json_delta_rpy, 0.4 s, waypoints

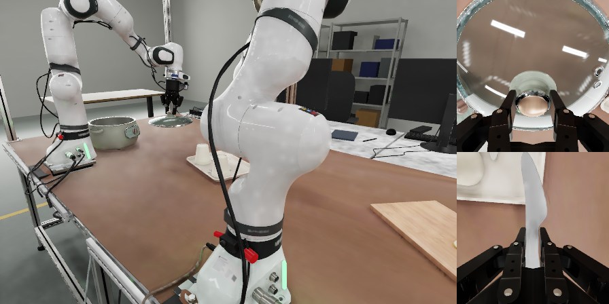R 477 -178 134, -1 2 -100, 99 -17 -2, 20. L 454 426 191, -19 -5 -98, 34 -94 -2, 41. Camera -379 -819 469, 68 66 -33, 70 -72 0

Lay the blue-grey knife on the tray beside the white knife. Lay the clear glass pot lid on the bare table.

{"right": {"position": {"x": 0.8, "y": 153.9, "z": -13.0}, "rotation": {"roll": -1.3, "pitch": -0.5, "yaw": -3.5}, "grip": 0.00}, "left": {"position": {"x": 24.3, "y": -27.4, "z": -84.6}, "rotation": {"roll": -1.5, "pitch": 0.5, "yaw": 1.0}, "grip": 0.03}}
